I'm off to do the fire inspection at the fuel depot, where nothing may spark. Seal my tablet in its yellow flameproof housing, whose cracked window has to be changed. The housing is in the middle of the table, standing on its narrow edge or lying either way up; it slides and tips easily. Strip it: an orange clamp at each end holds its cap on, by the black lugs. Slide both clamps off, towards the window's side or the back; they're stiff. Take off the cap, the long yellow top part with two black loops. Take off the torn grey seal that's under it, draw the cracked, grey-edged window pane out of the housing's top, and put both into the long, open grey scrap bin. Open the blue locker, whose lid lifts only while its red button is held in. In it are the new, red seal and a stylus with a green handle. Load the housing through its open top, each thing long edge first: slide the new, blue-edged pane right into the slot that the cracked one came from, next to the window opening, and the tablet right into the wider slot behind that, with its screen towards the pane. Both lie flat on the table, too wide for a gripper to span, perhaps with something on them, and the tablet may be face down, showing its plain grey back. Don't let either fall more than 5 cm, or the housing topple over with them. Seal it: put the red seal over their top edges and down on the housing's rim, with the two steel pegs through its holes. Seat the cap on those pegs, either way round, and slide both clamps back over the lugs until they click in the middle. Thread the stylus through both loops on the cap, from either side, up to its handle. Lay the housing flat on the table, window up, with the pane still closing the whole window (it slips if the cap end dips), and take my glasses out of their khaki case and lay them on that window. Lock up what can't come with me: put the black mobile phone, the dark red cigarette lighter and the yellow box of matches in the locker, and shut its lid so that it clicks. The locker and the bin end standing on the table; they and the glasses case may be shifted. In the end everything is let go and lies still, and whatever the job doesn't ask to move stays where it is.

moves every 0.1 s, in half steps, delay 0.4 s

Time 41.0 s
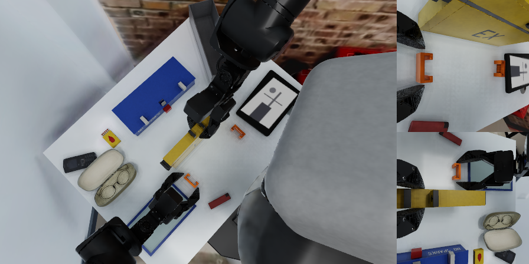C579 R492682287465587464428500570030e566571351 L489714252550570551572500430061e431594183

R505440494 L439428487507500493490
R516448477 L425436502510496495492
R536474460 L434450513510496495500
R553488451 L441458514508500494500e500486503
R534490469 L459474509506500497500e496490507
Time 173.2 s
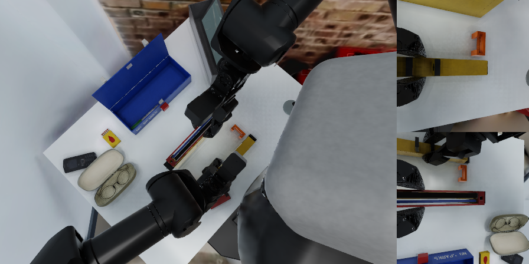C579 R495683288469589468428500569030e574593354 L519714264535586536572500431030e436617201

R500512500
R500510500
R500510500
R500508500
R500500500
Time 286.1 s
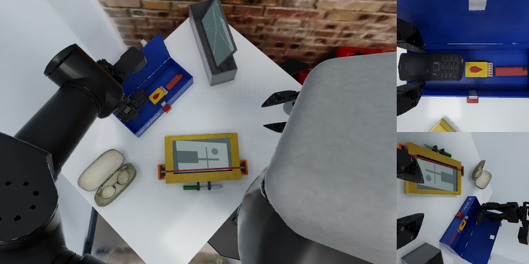C579 R539670296417555497496500600051e660581280 L440695309506600505572499430048e442581239

L507538493
L504530496
L499530499
L501530496
L500526497
L500522500
L499518499
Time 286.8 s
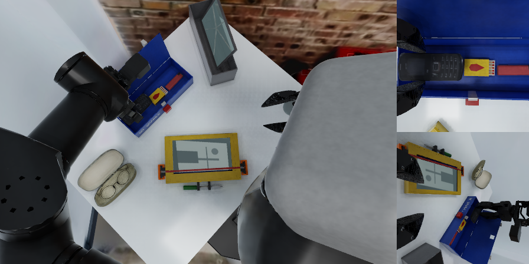C579 R539670296417555497496500600051e660581280 L441703308506600505573499431048e443586240

L497510500e498518496
L497510500e497520494
L501512501
L499512499
L497512500
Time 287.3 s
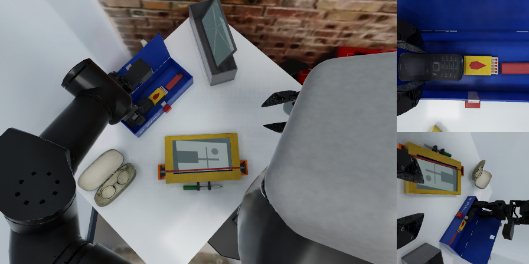C579 R539670296417555497496500600051e660581280 L442708307506600505572499431048e443590241

L499510501
L500504500500500500514
L500502500500500500507
L500500500500500500505
L500502500
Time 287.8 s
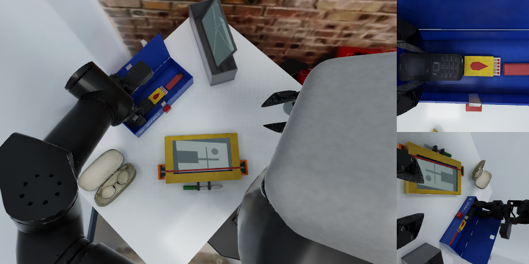C579 R539670296417555497496500600051e660581280 L442711307506600505573499431048e443593240

hold
hold
hold
hold
hold
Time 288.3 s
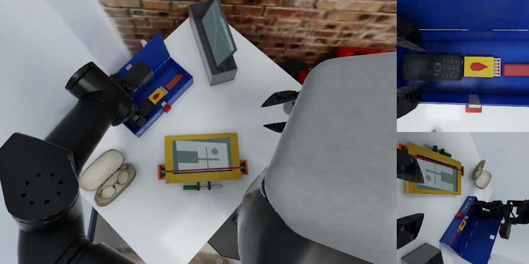C579 R539670296417555497496500600051e660581281 L441711308506600505573499431053e443593240

hold
R488488525497504500478 L501480499
R475476548496508502478 L504460496
R466464561499510504484 L501448496
R466464561499510504494 L496444483501500501516
R466464561499510504500 L491444468501500499516
R466464561499508504500 L488444462501500499512
R460468558499510501500 L482464448500500497505
R456472557500512500500 L477482436501502496500
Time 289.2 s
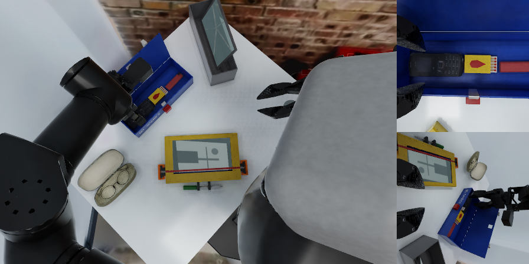C579 R535666304416555500502504600031e660585282 L442704306506600505572499431055e441588238

R453468555500508500500 L472492426500500494500
R471478535 L484494453
R465484536501506499500 L482494454
R455492540497514494500 L480492441500502497500
R444484547500512494500 L474492428500500494500
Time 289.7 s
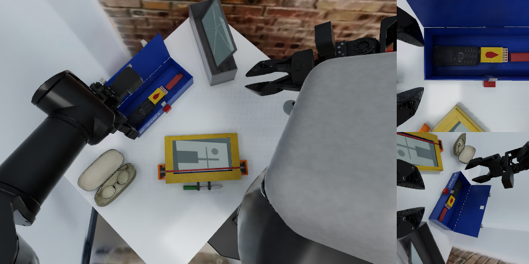C579 R526659319417555506513509599030e658594293 L439695294509599506572498430069e435580225

R464490527500506497500 L485494454
R462494524498506496500 L482494454
R449500529495512490500 L480492441501502496500
R438498535497512489500 L474492428
R463500520498506493500 L484496453e500484462
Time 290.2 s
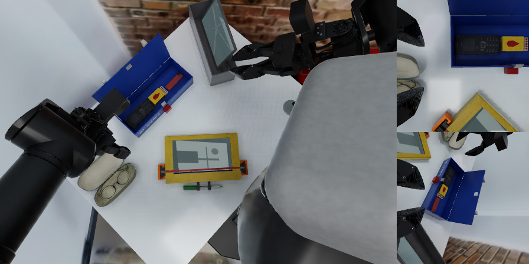C579 R515656328420558513522510597030e649599314 L434694280512599505571495430069e431577211

R464504519500506492500 L488494457501500496500e501484463
R449508524495512487500 L479492443501502496500
R438508527497512486500 L472494426498500496500
R463506517500508492500 L485496454
R460506517499508489500 L492516471
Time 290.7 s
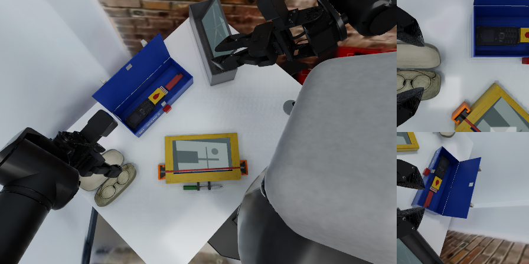C579 R504656335426564518532511594030e634591336 L430692268515599506571494429069e430575199

R446510524495512485500 L492534471501500496500
R431504529498512487500 L490546461
R435508527497514486500 L490528472
R433510526496514483500e387460508 L498510490
R431506529498514485500e390464500 L497500500
